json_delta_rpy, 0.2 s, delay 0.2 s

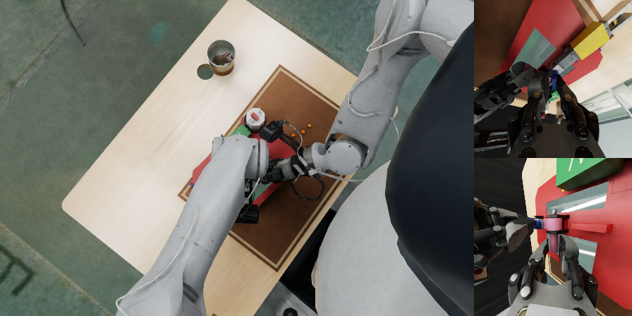R 263 -32 89, 57 60 -56, -8 -64 -76, 19. L 301 0 124, 0 1 -100, 81 58 0, 7. Camera 224 105 1109, 10 -14 -98, -80 -60 0

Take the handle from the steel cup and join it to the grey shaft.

{"right": {"position": {"x": 0.1, "y": 0.0, "z": 1.1}, "grip": 0.25}, "left": {"position": {"x": -2.0, "y": 0.1, "z": -0.5}, "rotation": {"roll": 0.0, "pitch": 0.3, "yaw": 0.0}, "grip": 0.00}}
